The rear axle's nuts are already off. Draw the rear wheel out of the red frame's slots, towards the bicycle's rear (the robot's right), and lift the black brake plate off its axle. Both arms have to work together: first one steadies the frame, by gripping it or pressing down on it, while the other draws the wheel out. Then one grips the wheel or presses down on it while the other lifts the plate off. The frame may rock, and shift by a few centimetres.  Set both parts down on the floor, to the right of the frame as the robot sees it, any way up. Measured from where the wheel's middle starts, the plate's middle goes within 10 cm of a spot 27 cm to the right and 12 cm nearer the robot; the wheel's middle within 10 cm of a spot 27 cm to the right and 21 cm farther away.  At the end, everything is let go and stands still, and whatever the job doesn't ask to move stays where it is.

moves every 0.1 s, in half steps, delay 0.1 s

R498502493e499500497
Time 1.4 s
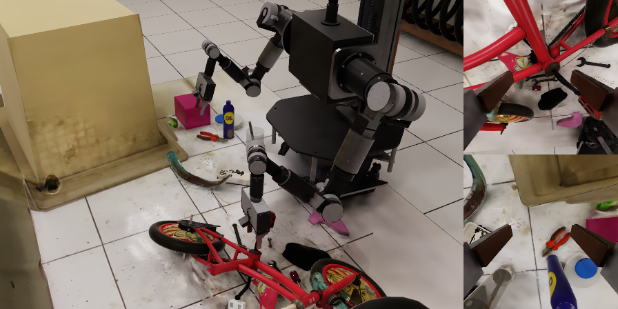C534 R464785765474596489468502595075e532773804 L520781538499600500468500595074e584760552

R488504475497496501500e497500490
R476508447494492504500e492500480
R469512419492490506500e490500473
R465514394487488506500e485500465
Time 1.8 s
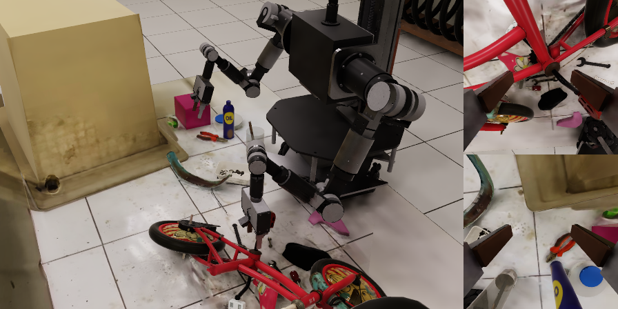C534 R460786757472595485464504593075e530773801 L520781538499600500468500595074e584760552

R463514370484486509500e484498456
R464516348484482509500e480496448
R469516328483480511500e476492443
R474512313483480513500e474490440
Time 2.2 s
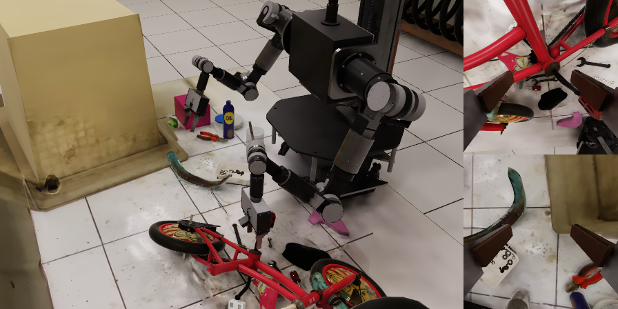C534 R452789726468590471453512588075e526772791 L520781538499600500468500595074e584760552

R486512302483480513500e472486435
R497510296481480512500e472484433
R509508293482478515500e471480431
R521508295482478515500e471476431
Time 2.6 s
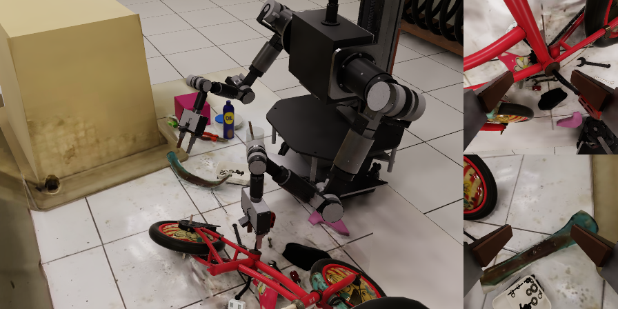C534 R449792683465581453439518577075e521769777 L520781538499600500468500595074e584760552

R531508303484480516500e473474431
R536508318485480518500e474470434
R540508332485480520500e476470436
R538506348485482518500e477468439
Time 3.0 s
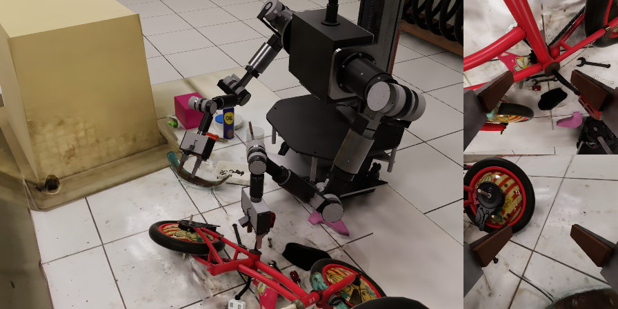C534 R455793641463569438426518564075e515764763 L520781538499600500468500595074e584760552

R536506366487484519500e479464440
R531506382488484521500e481466445
R527504399488486521500e484466450
R519500416489488519500e486468455
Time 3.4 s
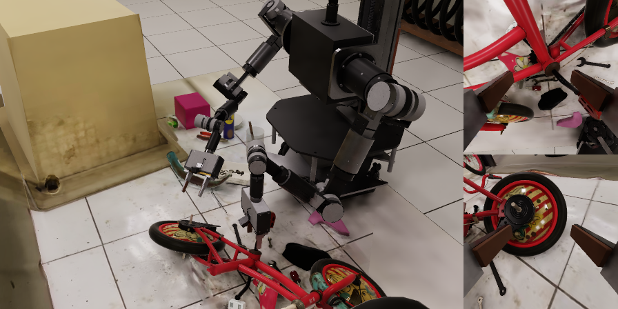C534 R463795613462556426416513553075e511756751 L520781538499600500468500595074e584760552

R512498430491488520500e489468460
R506496445492488518500e488472466
R504494457493490514500e491476471
R500494468495494513500e493480477
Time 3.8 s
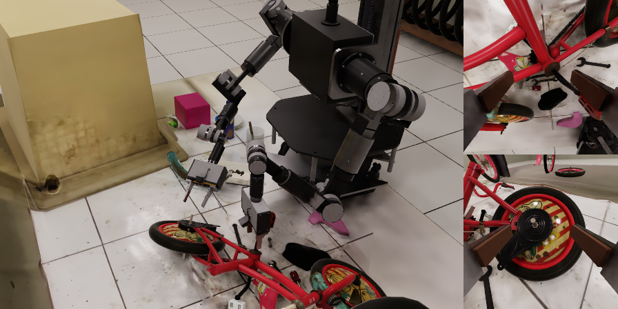C534 R465794599462545419411504545075e509750743 L520781538499600500468500595074e584760552

R499494478497496509500e495486483
R500496487498496506500e497492490
R499498496e499496497
hold
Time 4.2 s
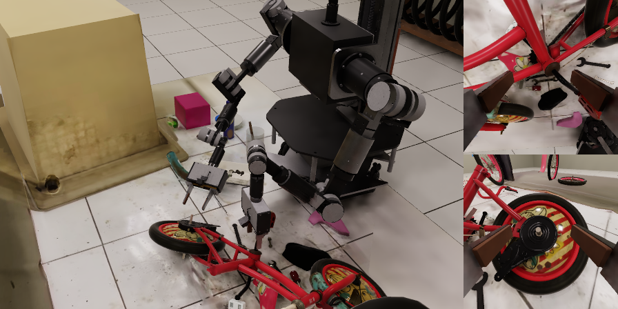C534 R465793595462541417409500542075e508748739 L520781538499600500468500595074e584760552

hold
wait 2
L494510500499494504500e508508507
L482534498494480517500e532526524
L474558495491464531500e561546543
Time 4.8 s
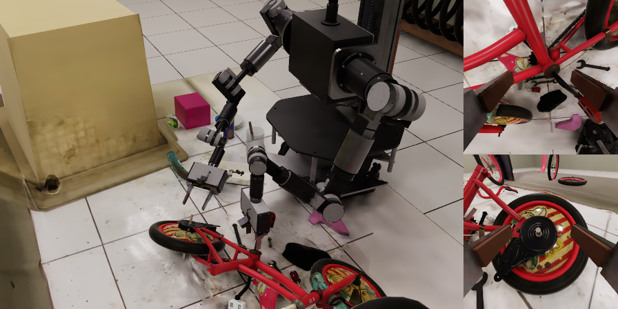C534 R465793595462541417409500542075e508747739 L518783537495600498464500593074e586761553

L474564489489456537500e581554554
L483554481489456538500e586550558
L494536481491464533500e578540550
L502520488493480519500e550522532
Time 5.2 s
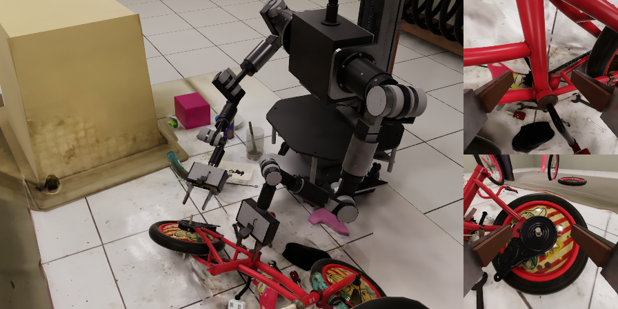C534 R465793595462541417409500542075e508747739 L513794534470594484437493578074e601771563

L503508497497494508500e521508514
hold
hold
hold
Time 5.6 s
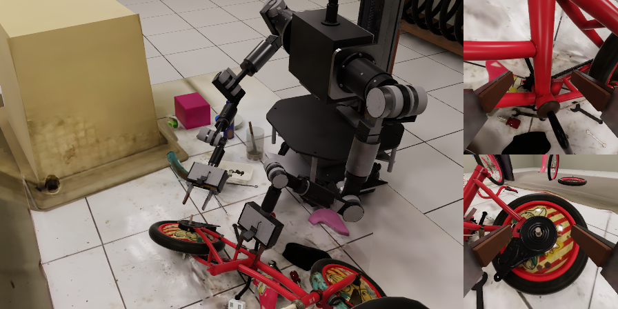C534 R465793595462541417409500542075e508747739 L513795533465592481434490574074e607774567

hold
L499512502500498500487
L500522506499496502487
L502518507499496502494
L499518502500498500488
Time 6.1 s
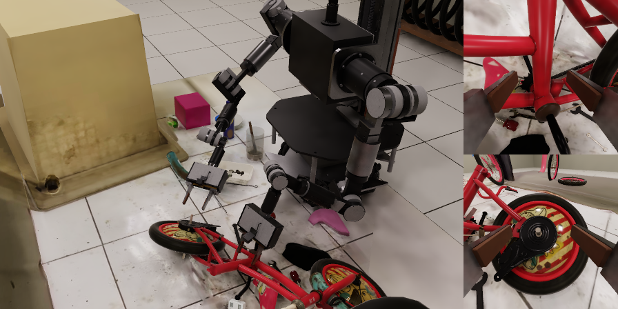C534 R465793595462541417409500542075e508747739 L513798534465591480432490573062e608774568

L496518499500500500489
L496518499
L498512499e499502516
L498510499500500500495e497502516
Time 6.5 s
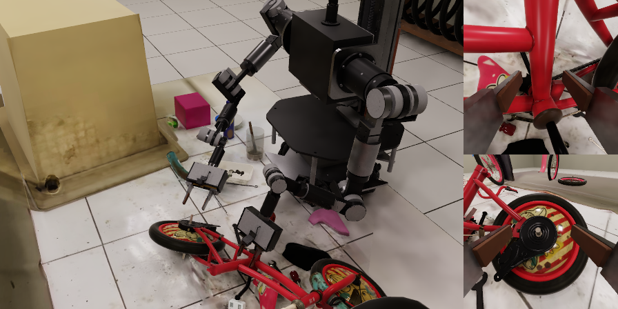C534 R465793595462541417409500542075e508747739 L512802534465591479432490573051e609775569

L496512499
L497512497
L497510497
L497510497
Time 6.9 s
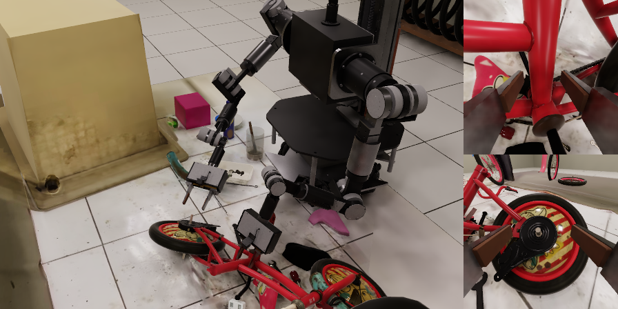C534 R465793595462541417409500542075e508747739 L511804533464591480432490573047e609775571

L498506499
L498506499
L497508497
L499506497e495500513
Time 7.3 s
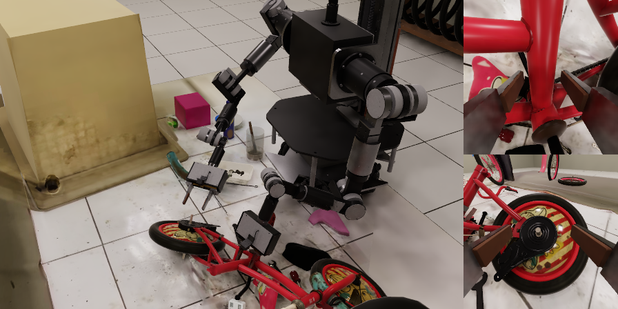C534 R465793595462541417409500542075e508747739 L511805533464591480432490573047e609775571

L498504499e495500515
L497504501500500500460
L500502500500500500460
L501500498500500500470
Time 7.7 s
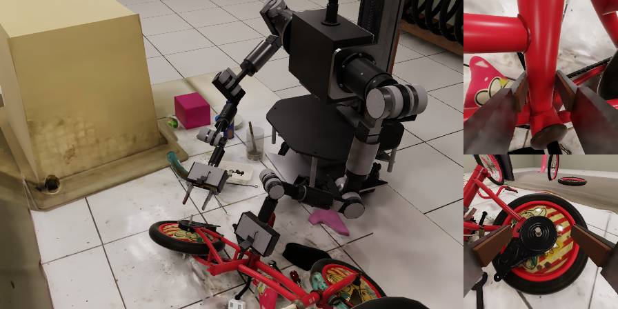C534 R465793595462541417409500542075e508747739 L510806533464591480432490573031e609775573

L501500498500500500469
L501500498500500500469
L502500501
L503500503
L505500504
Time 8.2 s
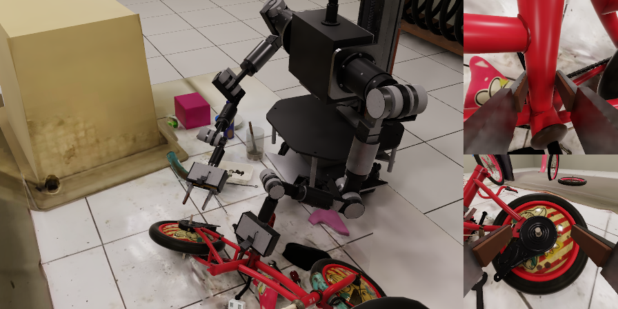C534 R465793595462541417409500542075e508747739 L510806533464591480432490573031e609775573

L505500504
L502500505
L502500505
L502500507
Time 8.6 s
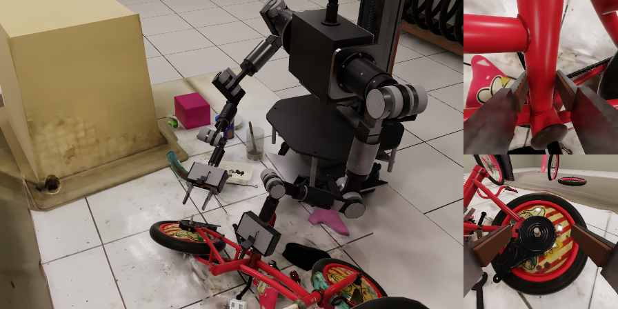C534 R465793595462541417409500542075e508747739 L511806533464591479432490573031e609775573

L502500507
L502500507
L502500507e499502516
L502500507e499502516
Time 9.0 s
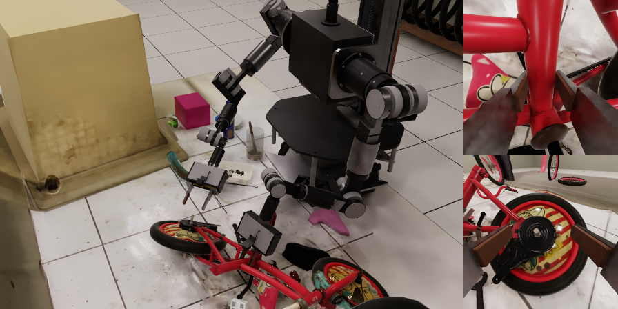C534 R465793595462541417409500542075e508747739 L512806534465591479432490572031e610775574

L502500507
L502500505
L501502504
L499500504
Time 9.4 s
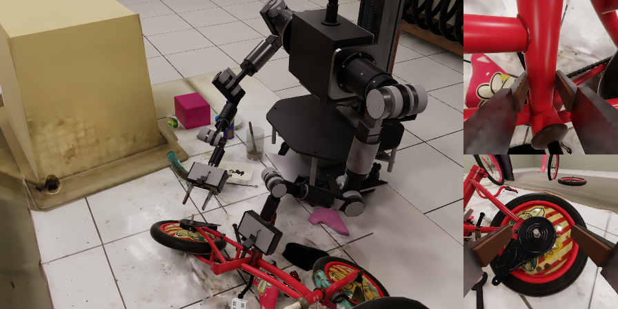C534 R465793595462541417409500542075e508747739 L512806534464591479432490572031e610776576

hold
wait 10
R502508494498500499465 L499500504500500500506
R504514489499502497465
R505516487501502496486
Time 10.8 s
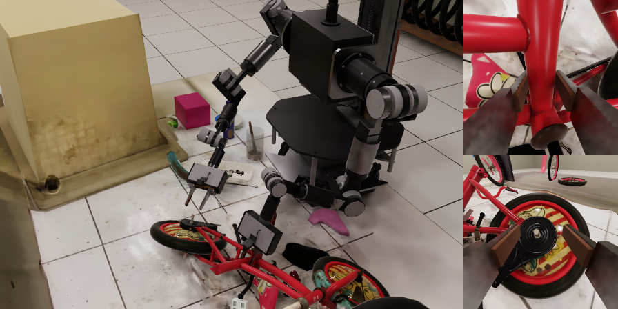C534 R465794594462540417409500542049e509747738 L512806534465591479431490572031e610776576

R505514487e531504479
R501514485498500499488e533504478
R501518485497502497489
R496514486500500500494
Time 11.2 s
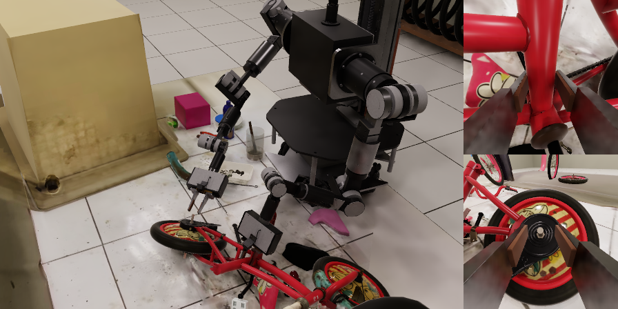C534 R466797591462540417410502543033e513747734 L513806534465591479431490572031e610776576

R495510485
R497504490
R498502493e514496484
R497504490e515492482
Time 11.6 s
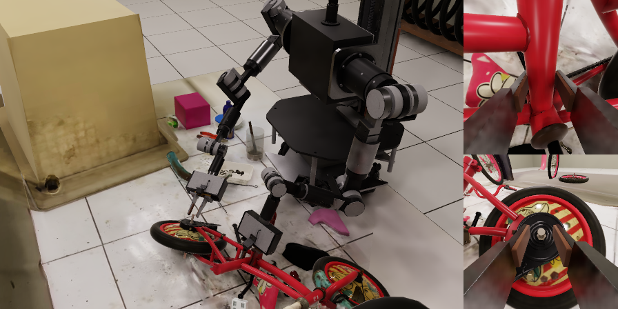C534 R465799589462540417409501542029e513743729 L513806534465591479431490572031e610776576

R500504494499502497471
R501500498500500500471
R500502500500500500492
R500500500500500500492
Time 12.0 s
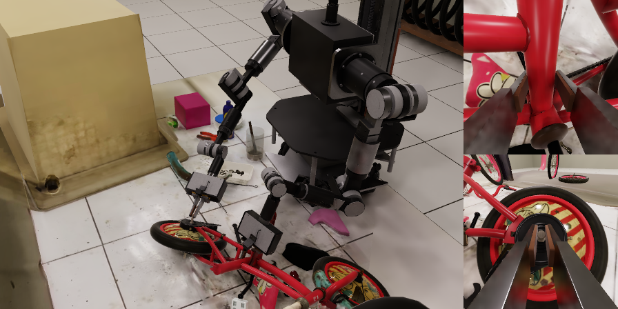C534 R464800588462540417409502542009e515742727 L513806534465591479431490572031e610776576

R500500500501500498491
hold
R499500502
R497500501
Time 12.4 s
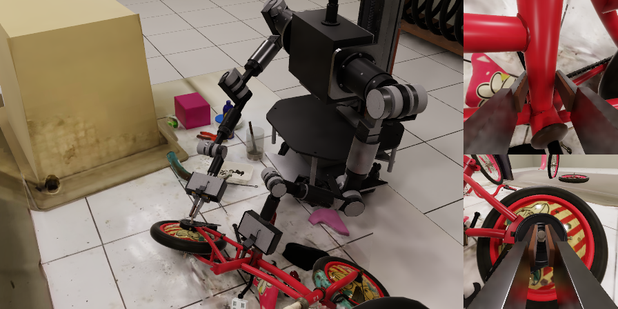C534 R464800588462540417409502542009e515742727 L513806534465591479431490572031e610776576

R497500501
R497500503e509506499
R495500502e511508500
R495502502
